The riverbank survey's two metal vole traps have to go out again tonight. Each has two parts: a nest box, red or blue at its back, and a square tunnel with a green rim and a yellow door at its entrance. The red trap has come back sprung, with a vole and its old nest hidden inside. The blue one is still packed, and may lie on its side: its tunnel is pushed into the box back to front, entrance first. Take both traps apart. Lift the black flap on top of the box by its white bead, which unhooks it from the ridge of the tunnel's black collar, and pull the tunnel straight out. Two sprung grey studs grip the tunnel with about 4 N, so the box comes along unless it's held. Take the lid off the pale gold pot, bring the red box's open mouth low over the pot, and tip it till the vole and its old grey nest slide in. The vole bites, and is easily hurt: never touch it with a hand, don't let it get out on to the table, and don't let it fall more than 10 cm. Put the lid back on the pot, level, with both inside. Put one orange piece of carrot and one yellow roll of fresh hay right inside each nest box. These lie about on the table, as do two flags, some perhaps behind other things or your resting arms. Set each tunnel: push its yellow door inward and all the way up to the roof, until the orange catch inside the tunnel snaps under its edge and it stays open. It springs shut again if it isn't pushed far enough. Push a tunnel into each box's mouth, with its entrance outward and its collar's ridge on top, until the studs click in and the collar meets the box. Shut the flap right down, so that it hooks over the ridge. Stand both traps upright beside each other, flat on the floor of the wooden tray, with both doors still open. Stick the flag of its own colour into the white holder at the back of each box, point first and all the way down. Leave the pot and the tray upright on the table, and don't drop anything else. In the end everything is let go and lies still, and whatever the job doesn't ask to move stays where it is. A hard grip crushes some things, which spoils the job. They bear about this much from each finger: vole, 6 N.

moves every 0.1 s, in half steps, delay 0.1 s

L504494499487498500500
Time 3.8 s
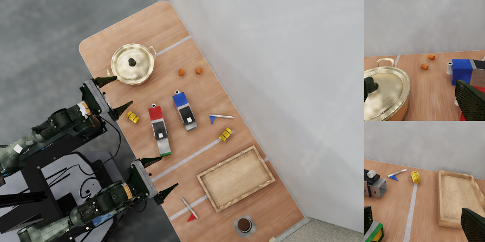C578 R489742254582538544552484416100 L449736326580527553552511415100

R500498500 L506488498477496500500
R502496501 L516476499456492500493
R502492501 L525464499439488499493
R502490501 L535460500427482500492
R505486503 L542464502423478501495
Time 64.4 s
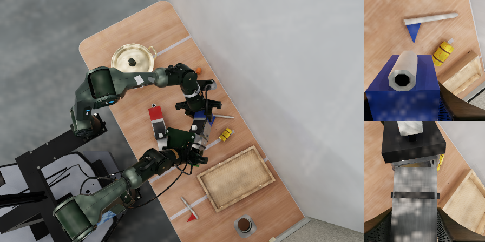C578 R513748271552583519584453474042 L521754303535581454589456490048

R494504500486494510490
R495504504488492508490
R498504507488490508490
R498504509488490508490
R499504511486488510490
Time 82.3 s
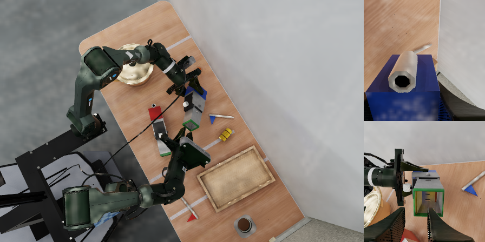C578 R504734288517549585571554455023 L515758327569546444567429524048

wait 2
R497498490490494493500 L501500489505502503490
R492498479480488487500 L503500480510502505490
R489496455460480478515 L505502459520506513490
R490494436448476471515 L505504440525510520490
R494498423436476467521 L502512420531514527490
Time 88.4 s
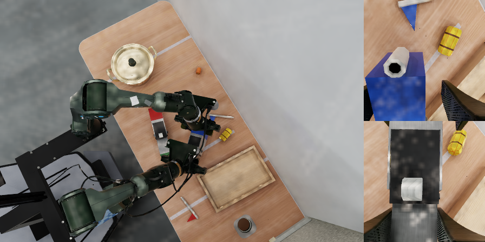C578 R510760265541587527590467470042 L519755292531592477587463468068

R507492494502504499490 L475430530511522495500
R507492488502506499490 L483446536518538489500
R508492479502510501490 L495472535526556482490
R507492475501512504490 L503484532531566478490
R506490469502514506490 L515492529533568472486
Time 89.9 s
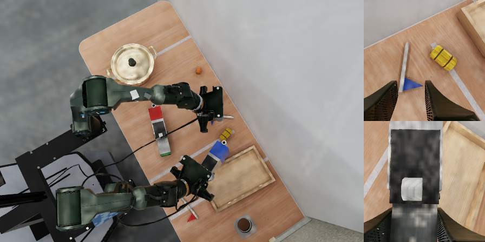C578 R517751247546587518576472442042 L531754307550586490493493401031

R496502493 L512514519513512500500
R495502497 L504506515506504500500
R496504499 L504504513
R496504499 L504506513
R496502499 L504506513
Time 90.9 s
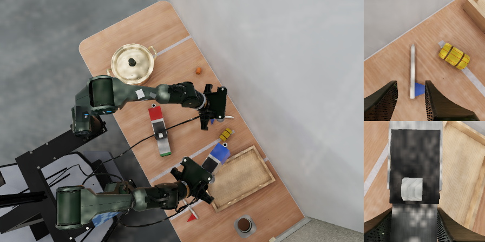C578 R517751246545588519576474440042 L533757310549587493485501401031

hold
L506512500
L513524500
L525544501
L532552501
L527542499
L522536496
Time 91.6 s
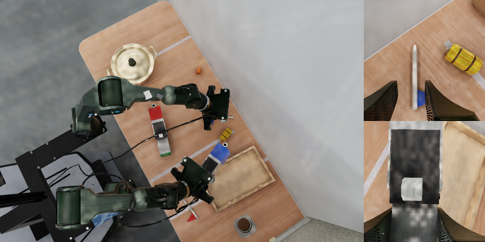C578 R517751246545588519576474440042 L537764311548587494485502401031

L520530496
L519526494
L517522495
L515518494
L513516494
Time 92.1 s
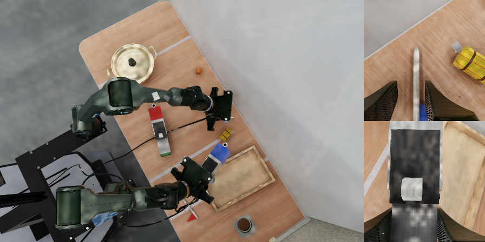C578 R517751246545588519576474440042 L540771312548587494485502401031

L510514493
L510512493
L510510491
L510510491
L505506490
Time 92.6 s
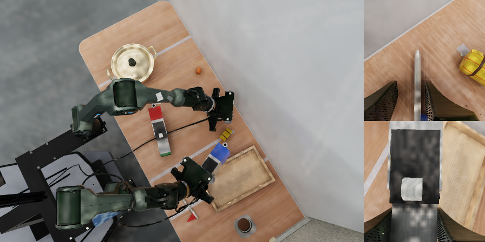C578 R517751246545588519576474440042 L542774312549587494485502401031

L503502489
L501500489498498499470
L501500489498500499470
L501500489498500501485
L499502488496500501494
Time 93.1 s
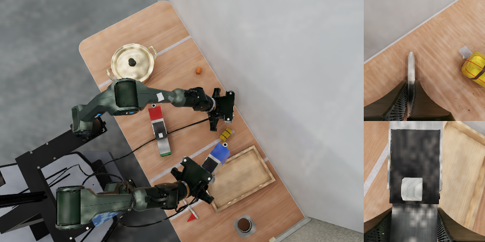C578 R517751246545588519576474440042 L543774312549587494486502401007

L499500490498500501494
L498500492498500501494
L498502494
hold
hold
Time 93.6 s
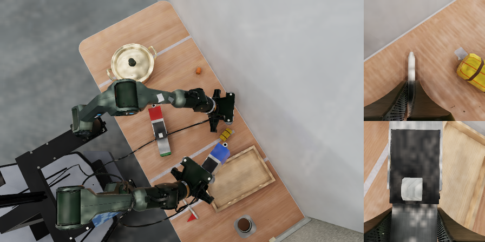C578 R517751246545588519576474440042 L543774311549587494485501401007

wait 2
L498490501
L498478501
R508500498495498497490 L495458497498498501494
R518498497492496494490 L495438497496498501494
R550494492477486486490 L493432490488492501494
R578488490464476475490 L489436482482486503494
R602482491455468465490 L480444473473478506494
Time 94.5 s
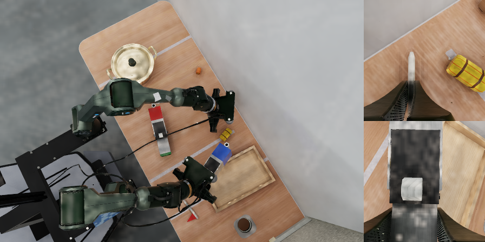C578 R521751246546588515577469444042 L541768309547588491488496401007

R613480496452462458490 L475448466465472508494
R607484504457456454490 L468444455455466511494
R600486513463452450490 L462444447450462515494
R580492523473448451490 L454444441444458516494
R565496529483444455490 L451444439441456519494
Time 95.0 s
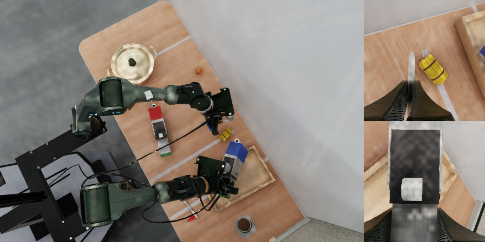C578 R541750245565575506575437479042 L536758301544587478511470405007

R548500536497440459490 L451442437441456519494
R536504546507434467490 L451442439441458519494
R529502558515428473490 L454444443445460518494
R529496563520426475490 L457448446448462515494
R527492557520426477490 L462454455454468513494
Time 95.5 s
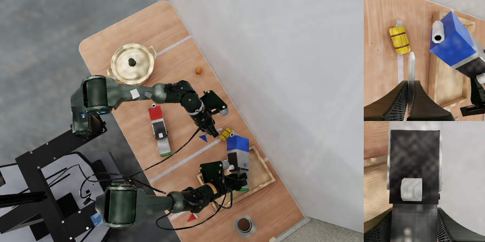C578 R553752251574558535559419509042 L527747289544580458543441432007

R523494552520426482490 L465458458460472512494
R511500538515438487490 L474468468470480511494
R500504527512452492490 L479474477478484509494
R492502517510472497490 L485484486487492504494
R491498511508486500490 L489490491492496502494
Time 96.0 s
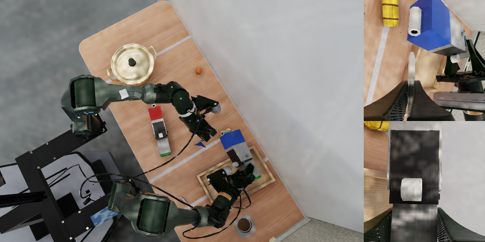C578 R559753258558546568542412523042 L522741283547572450558432456007

R492494507507494502490 L494494493
R492494507507496502490 L494494495
R491494505505498503490 L495494497
R493496504505498503490 L495494497
R493496504 L495494497
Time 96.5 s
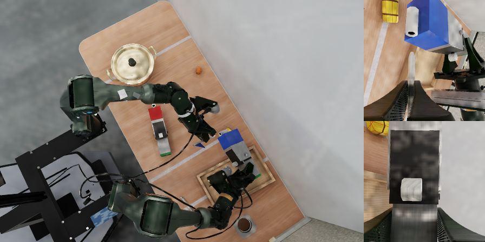C578 R559753259555545571541412524042 L522741283547572449559431458007

R494498502 L498496499
R496498501
hold
hold
hold
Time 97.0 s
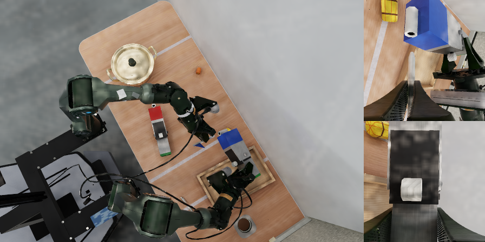C578 R558753259554544572542412523042 L521740282547571449559431458007

L506504505499502498494
L514508511498504499494
L519512515495506497494
L525516520495506497494
L520510519
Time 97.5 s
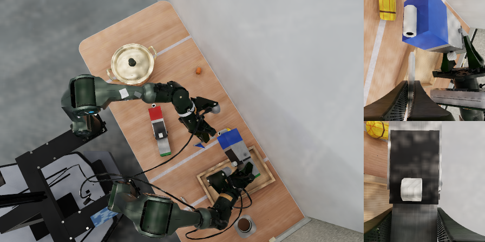C578 R558753259554544572542412523042 L522741282546570446558430458007

L515504514
L516504512
L522508512
L525512516
L526512517
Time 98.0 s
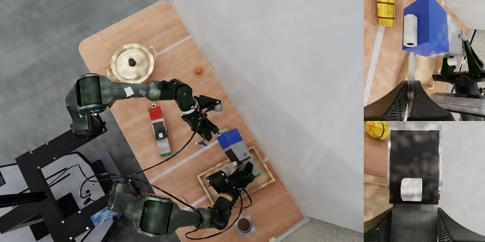C578 R558753259554544572542412523042 L525743284546569444557429459007

L521508515
L515504510
L511502509
L511504509
L511502509
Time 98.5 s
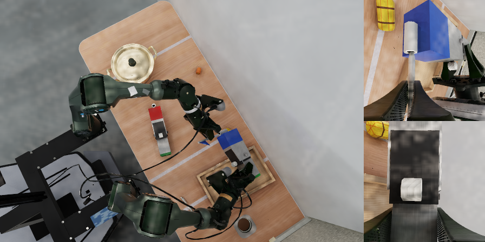C578 R558753259554544571542412523042 L526744285546569444557429459007

L511502509
L509502508
L506502507
L506502505
L503500503
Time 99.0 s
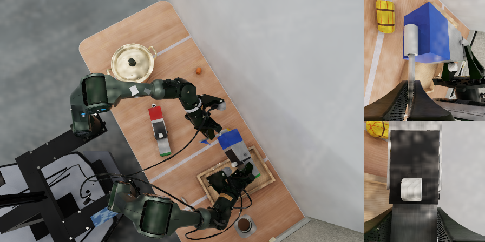C578 R558753259554544571542412523042 L527744285545569444557429458007

hold
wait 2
L509504504
L517508508
L524512512
L524512512
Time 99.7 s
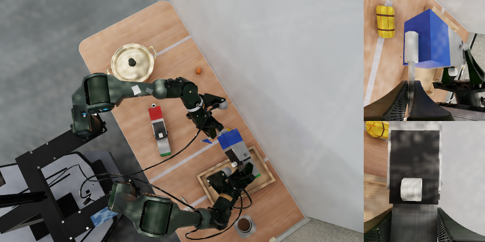C578 R558753259554544571542412522042 L529745286546569444557429458007

L514508506
L504504501
L499500498500502500530
L498500499500502500530
L498500499498502501521
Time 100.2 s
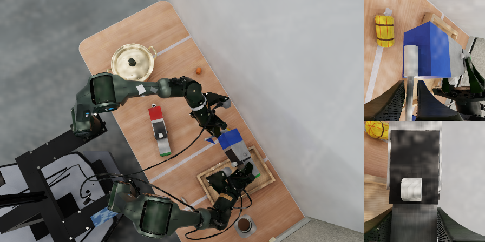C578 R558753259554544571542412522042 L532746288546569445557429459023

hold
hold
hold
hold
L487484512
L474466526
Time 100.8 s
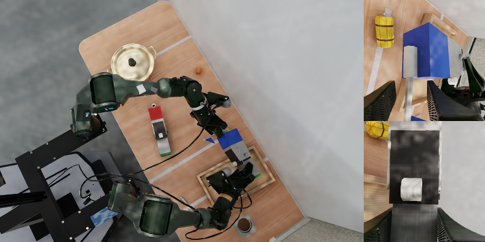C578 R558753259554544571542412523042 L532746288546569444556428459035

L467452537
L462442540
L470460525
L481478512
L490492503
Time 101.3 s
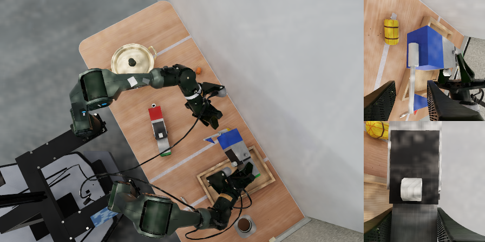C578 R558753259554544571542412523042 L527739295547568444556428460035

L493496498
L494496500
L496496499
L496500499
L498502499
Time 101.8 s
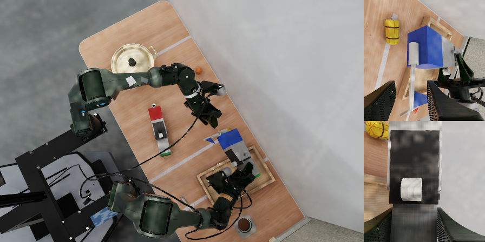C578 R558753259554544571542412523042 L526738295547568444556428459035

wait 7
R499506484501512502490
R496508466502524506490
R494508443501544510490
R497502424500562513490
R494490423498572515490
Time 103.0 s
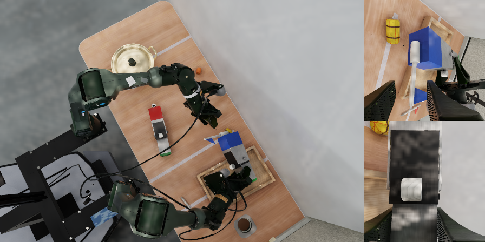C578 R556755254561547563549414517042 L526738295547569444557428459035

R492480429496578516490
R484470444499578519490
R476464461504576522490
R467468472514572525490
R462474476521572529490
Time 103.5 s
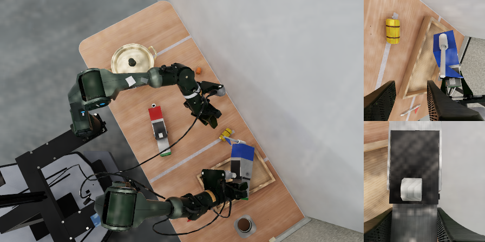C578 R552751242578559523562422490042 L526738295547569444557428459035

R457488481528566533490
R455498488534562538490
R460506497539558541490
R468508505541552540490
R477512513545546539490
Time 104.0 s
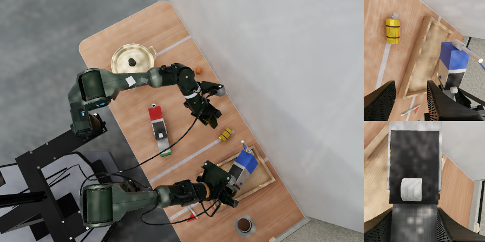C578 R541752239564577502566447447042 L526738295547569444557428459035

R484516517547542539490
R499522517549540538490
R510526512549538538490
R516520506540530530490
R520512503533522522490
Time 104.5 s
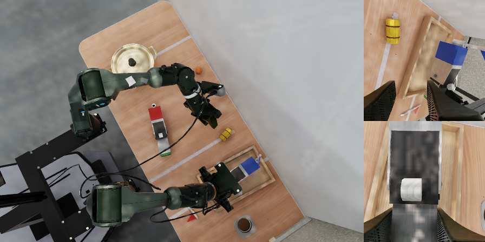C578 R537757242542590513553488416042 L526738295547569444557428459035

R516504499520510511490
R512498499509502504490
R510494499
R508494500
R510494497
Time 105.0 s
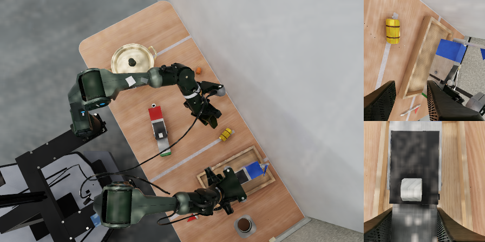C578 R538759242536591520545502411042 L526738295547569444557428459035

R510494497
R508494498
R504496499
hold
hold
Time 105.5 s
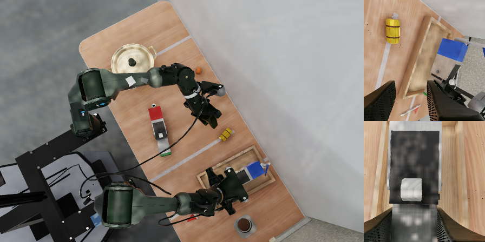C578 R540758242536591521547501412042 L526738295547569444557428459035

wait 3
R508508485
R516514470498502501490
R521520458
R523518458
R518514468
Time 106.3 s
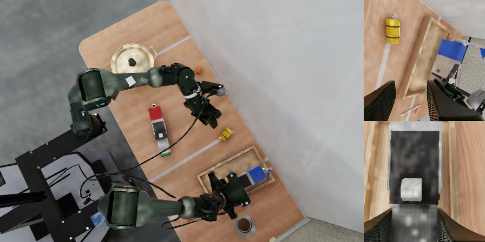C578 R542760237536591520546501411042 L526738295547569444557428459035

R510506485
R505502494
R502510499
R502518499
R502524499
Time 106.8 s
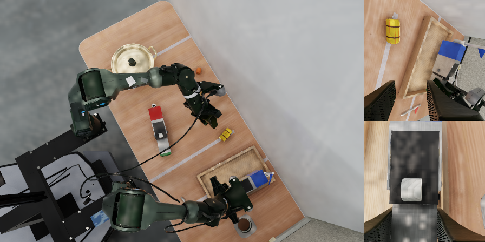C578 R543762235536591520547501412042 L526738295547569444557428459035

R499520498
R496520499
R496520499
R496522499
R494524500
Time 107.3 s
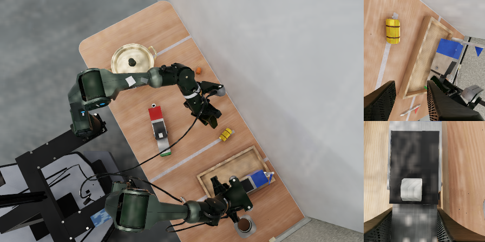C578 R544765235536591520547501412042 L526738295547569444557428459035

R494522500
R494516500
R493512498
R494508500
R494508500
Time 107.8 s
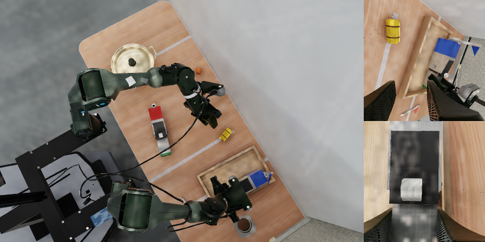C578 R544767235537591520547501412042 L526738295547569444557428459035

R494508500500500500514
R494508500500500500512
R494506500500500500510
R489508499
R488508501
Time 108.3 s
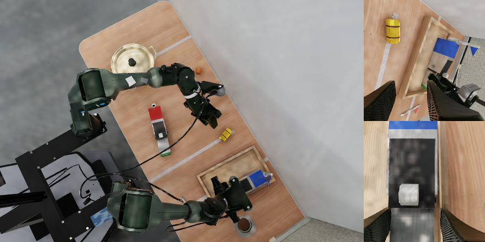C578 R545767234539590520546500411052 L526738295547569444557428459035

R492506500
R494504502
R496502501
R496502501
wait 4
R496486501501500502506
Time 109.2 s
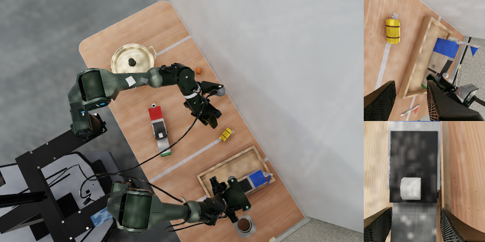C578 R544768234537591520546501411053 L526738295547569444557428459035

R496474499501500502505
R493450496500500500505
R496432493
R493418492496498499500
R491412492494494500500
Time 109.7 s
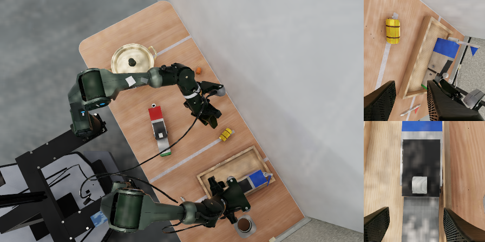C578 R542761235536591521547502412060 L526738295547569444557428459035

R476436490482478503496
R466462489472464504500
R455490488462448507492
R449504488454438507494
R445512489453432510491
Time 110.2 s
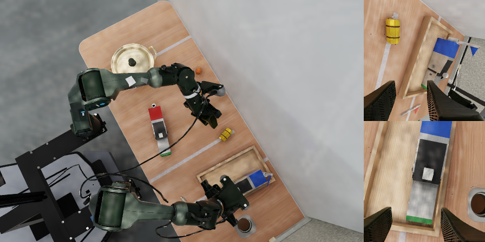C578 R535751232530594514564491423053 L526738295547569444557428459035

R441518490451430510494
R442518488451430510492
R444516487451430510494
R446514487451430510491
R446514487451430510494
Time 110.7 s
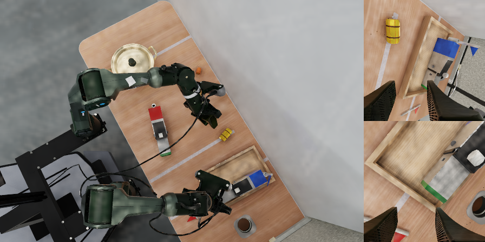C578 R523754229521598495592479467039 L526738295547569444557428459035

R446514487451430510492
R447514488453430510494
R449512488453430510500
R451510489453430510500
R455510488452430508500
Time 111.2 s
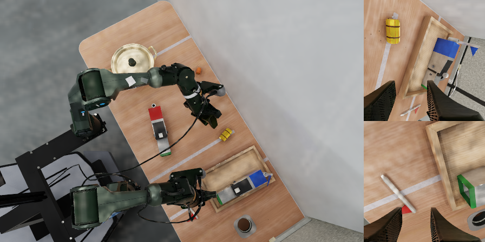C578 R511757227521594474597484520030 L526738295547569444557428459035

R455510488454432507500
R466508489462444505500
R475504493468454505500
R491500496482472501500
R498498499490484501500
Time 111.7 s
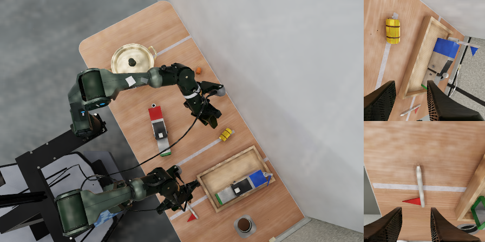C578 R503758225530587461581499558030 L526738295547569444557428459035

R502498499496492499500
R502500501496496499500
hold
hold
hold
